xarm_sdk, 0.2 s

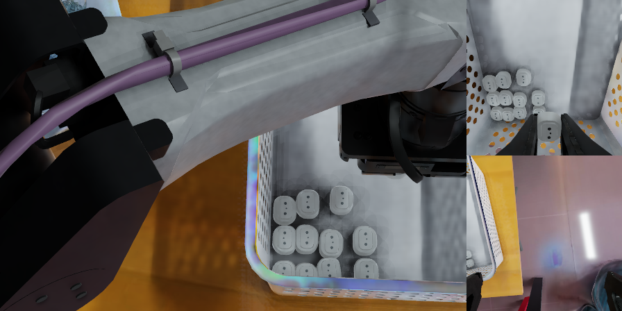R 273 -270 300, 45 1 -89, 2 -100 0, 90. L 289 -50 99, -1 1 -100, 25 -97 -1, 16. Camera 25 -6 770, 33 10 -94, 29 -96 0
right.set_servo_cartesian([272.6, -270.0, 300.0, 179.9, -26.6, 1.4])
right.set_gripper_position(850)
left.set_servo_cartesian([289.4, -50.3, 99.1, -179.5, 0.6, 14.6])
left.set_gripper_position(152)

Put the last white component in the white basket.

right.set_servo_cartesian([272.6, -270.0, 300.1, 179.9, -26.6, 1.4])
left.set_servo_cartesian([293.8, -50.4, 39.1, -180.8, -0.6, 14.1])
left.set_gripper_position(93)
